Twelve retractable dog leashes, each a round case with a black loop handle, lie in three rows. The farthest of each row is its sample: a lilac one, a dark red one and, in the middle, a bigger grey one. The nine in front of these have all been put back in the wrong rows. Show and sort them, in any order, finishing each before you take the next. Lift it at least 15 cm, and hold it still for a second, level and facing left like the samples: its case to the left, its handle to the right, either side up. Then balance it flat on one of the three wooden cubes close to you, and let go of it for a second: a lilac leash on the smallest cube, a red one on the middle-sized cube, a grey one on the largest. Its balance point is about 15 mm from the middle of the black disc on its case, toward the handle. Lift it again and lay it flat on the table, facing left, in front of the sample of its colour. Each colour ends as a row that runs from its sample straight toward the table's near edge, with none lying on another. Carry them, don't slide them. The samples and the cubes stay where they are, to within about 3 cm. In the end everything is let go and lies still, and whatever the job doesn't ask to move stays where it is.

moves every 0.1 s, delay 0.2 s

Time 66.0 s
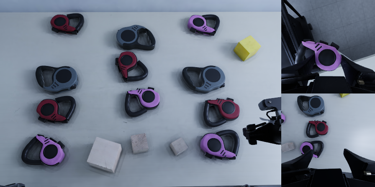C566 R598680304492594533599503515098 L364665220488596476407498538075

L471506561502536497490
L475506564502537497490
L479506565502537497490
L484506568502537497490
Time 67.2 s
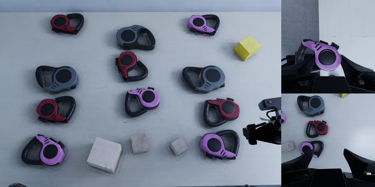C566 R598680304492594533599503515098 L355667283480598500506501600075

L529507570501536498490
L535508567501536498490
L540508566501537498490
L545508563501537499490
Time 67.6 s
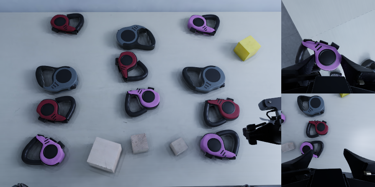C566 R598680304492594533599503515098 L365668304483598508546501589075

L549507561502536499490
L554507558501536498490
L557508555501536498490
L562508550501536498490
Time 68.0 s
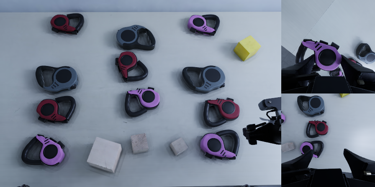C566 R598680304492594533599503515098 L380669322488598514578501562075

L566509545501536498490
L570509540501536498490
L573509537501536498490
L576509532501536498490
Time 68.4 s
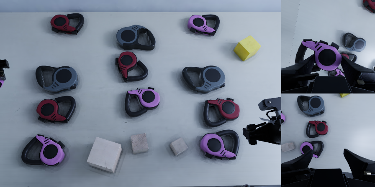C566 R598680304492594533599503515098 L400671336495598517597500526075

L579509528501536498490
L581509521501536498490
L583509516501536498490
L584510509501536498490
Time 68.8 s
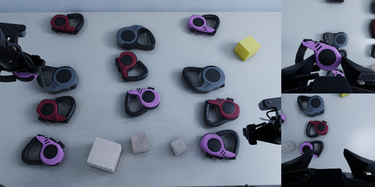C566 R598680304492594533599503515098 L425672344503598517599500485075

L585510505501536498490
L586511498501536498490
L586510493501536498490
L586511485501536497490
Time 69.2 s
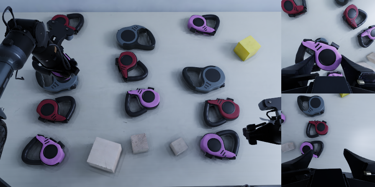C566 R598680304492594533599503515098 L454675345510598514581500441075

L585511481501536497490
L584511474501536497490
L583511469500535497490
L581511461500535497490
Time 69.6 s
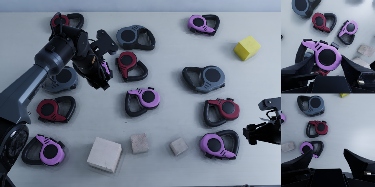C566 R598680304492594533599503515098 L477677339516598510555500416075

L579512456500535497490
L575512449500536497490
L573512445500536496490
L568512440500535496490
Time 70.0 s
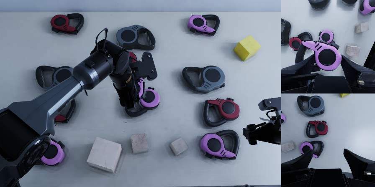C566 R598680304492594533599503515098 L501680326519598503517500401075

L565512436499535496490
L557513435499532497490
L550514437499530497490
L536521451499523497490
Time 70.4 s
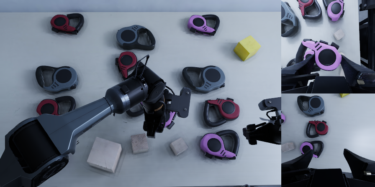C566 R598680304492594533599503515098 L521683306521598495476501403075

L526527464499516497490
L515531481498508498490
L507534492498503499490
L503530497
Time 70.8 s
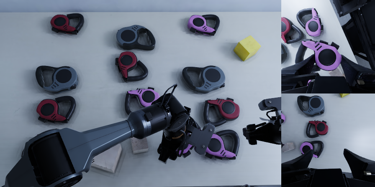C566 R598680304492594533599503515098 L532688290521597490451502413075

L502525498
L501517497
L501512497
L501509497
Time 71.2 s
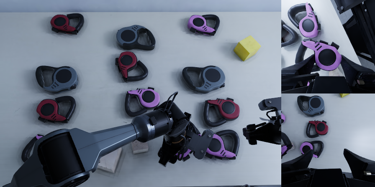C566 R598680304492594533599503515098 L533695290521597490449502414075

L501508497
L500508497
L500507497
L500507497
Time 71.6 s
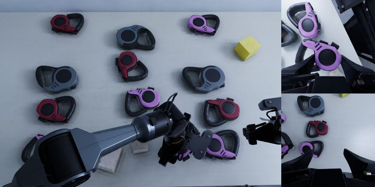C566 R598680304492594533599503515098 L533696290522597490449502414075

L500506498
L500504499499499500526
L500501499499500500526
L500500500500500500521
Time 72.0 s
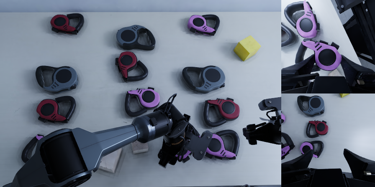C566 R598680304492594533599503515098 L533698289522597488450501414076

hold
hold
hold
hold
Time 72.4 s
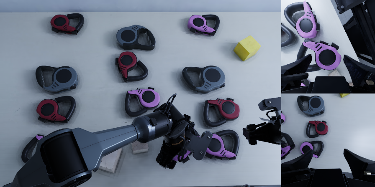C566 R598680304492594533599503515098 L533698289522597488450501413099

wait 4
L497497502
L495494504
L492480505
L490466506
L488456509500498500500
L489453514501497500500
L488464529501491499500
L487477541501486499500
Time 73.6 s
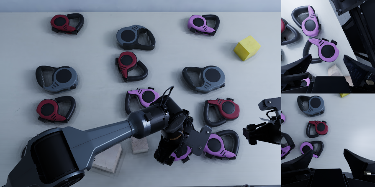C566 R598680304492594533599503515098 L531689291522597488450500413099

R496500500500499499500 L485490557500480498500
R493500501499497499500 L483497567500476497500
R477500504499489499500 L478505572499474498500
R462499507498483499500 L474509573498474498500
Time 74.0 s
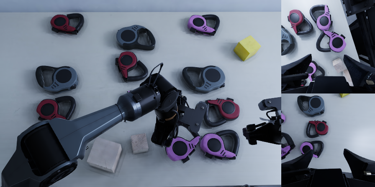C566 R598680304492594533599503515098 L527682304526596492464502407099

R441499506497474499500 L470509572499474497500
R428498503497469498500 L466508571499474497500
R421498493497465498500 L462507570500473496500
R419498485496464497500 L459507569500473495500
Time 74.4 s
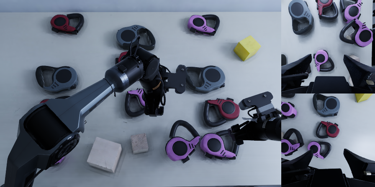C566 R583680307486595529593503536098 L519685328528596499492501400099

R423499473496464497500 L454507567500473495500
R427500465497465496500 L451508565500473495500
R442500464498471496500 L447508561500474495500
R454500467499476496500 L446508557501475495500
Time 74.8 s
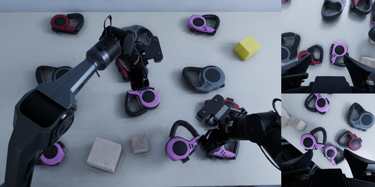C566 R555680303478596519570502571098 L505688350530595507522500402099

R473500478499485497500 L452507547501478496500
R485500487499491498500 L460505538501482496500
R494501494499496498500 L475502524501488497500
R498501497 L487500514501493498500
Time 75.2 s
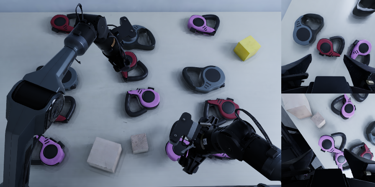C566 R540680293476596512549501587098 L486692369530594516549499413099

L498498507501497498500
L502498505
L502498504
L502498503
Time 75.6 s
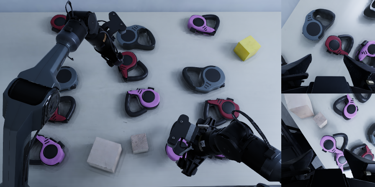C566 R539680292476596512548501588098 L483692372530594518553499415099

L502498503
L503498503
L502499503
L501499502
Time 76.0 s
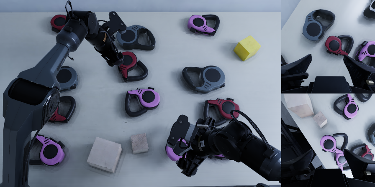C566 R539680292477597511548501588098 L483692372530594518553499416099

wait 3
R499501500
R498503500
R496516501
R494528502500499501500
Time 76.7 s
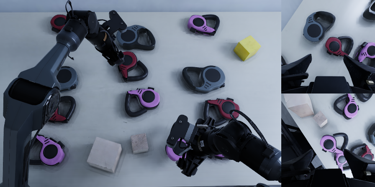C566 R539680292478597511547501588098 L484692372531593518554499416099

R492537504
R491539505
R491532505
R492526504
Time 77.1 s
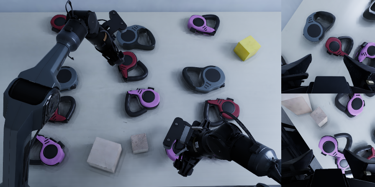C566 R538689293479597510547501588098 L484692372531593518554499416099

R494517502
R497510501
R499505500
R500503500
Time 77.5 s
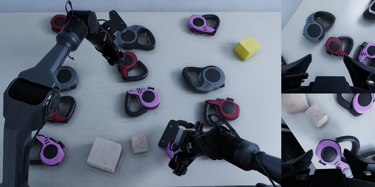C566 R536696294478597510547501588098 L484692372531593518554499416099

R500502499
R500502499
R500502499501501500460
R500502499501501500460
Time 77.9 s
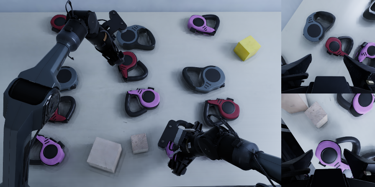C566 R535697294478597510547501588098 L484692372531593518554499416099

R501501500500501500460
R501501500500501500460
R501501500500500500460
R501501499500500500460
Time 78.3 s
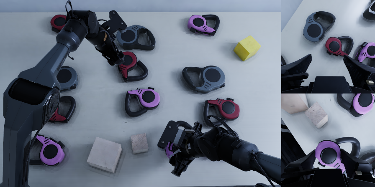C566 R535697294477597511547501588075 L484692372531593518554499416099

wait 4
R502497500
R503494501
R503481501
R502468500
R499457507501502500490
R496453513501504500490
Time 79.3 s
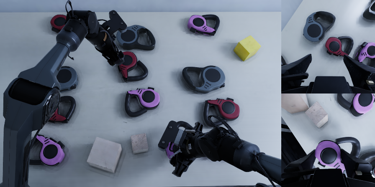C566 R536695293478597510547502589075 L484692372531593518554499416099

R492457532502509501490
R489463546502513501490
R489470564502517501490
R490477575501519501490
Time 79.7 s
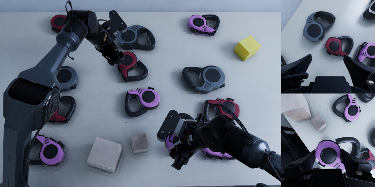C566 R534683299478597511551502586075 L484692372531593518554499416099

R496482582501520501490
R501486584501521501490
R508490584502521501490
R514493584502521501490
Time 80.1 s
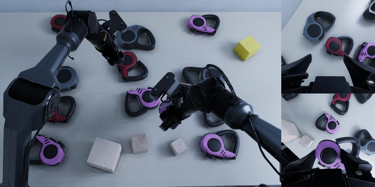C566 R531678322480597516568502574075 L484692372531593518554499416099

R522497583502522500490
R528499582502522500490
R536503580502522500490
R542506577502522501490
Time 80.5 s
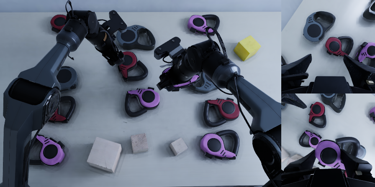C566 R536679349484597521583502556075 L484692372531593518554499416099

R549509572502522501490
R554511568502522500490
R555514559502520500490
R554516551502519500490
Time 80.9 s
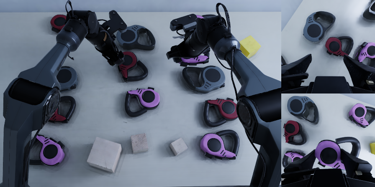C566 R549685374489596525594502534075 L484692372531593518554499416099

R542521536502514500490
R532525525502510500490
R518523515503505499490
R509520512504503500490
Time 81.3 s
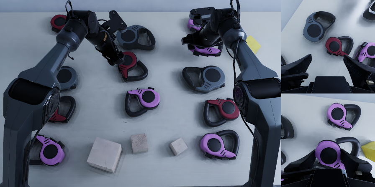C566 R567698387495597525599502513075 L484692372531593518554499416099

R504511510504501500490
R503507508504501500490
R502500506503501500490
R502496506503501500490
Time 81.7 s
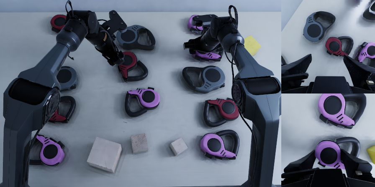C566 R568706389495597525599502512075 L484692372531593518554499416099

R502496504
R502496504
R502496504
R502496504
R503496504502500499525
R502496503502500499525
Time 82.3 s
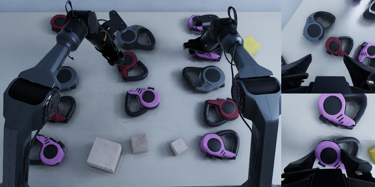C566 R568707389495596527599502511075 L484692372531593518554499416099

R501496503502500500521
R501497501
R501498500
R500498499
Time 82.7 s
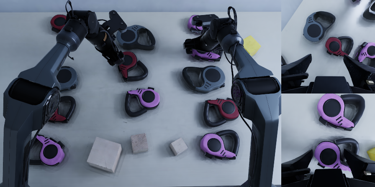C566 R569706390496596529599501511098 L484692372531593518554499416099

R500498499
R500498499
R500498500
R500497500
R500497501
R500497501
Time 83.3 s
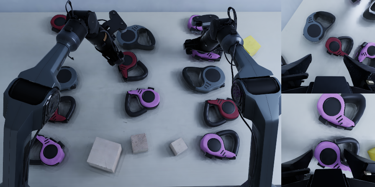C566 R569707390496596528599501511099 L484692372531593518554499416099

R501499500
hold
hold
hold
hold
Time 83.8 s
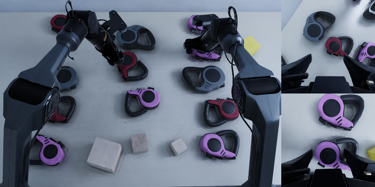C566 R569706390496596529599501511099 L484692372531593518554499416099

hold
R500496499 L503500499
R500492497 L505499498
R500477493 L508495496500502501500
R501464488 L511490495
R499460482498504500500 L515490493500504501500
R498461478497507501500 L517493490499504501500
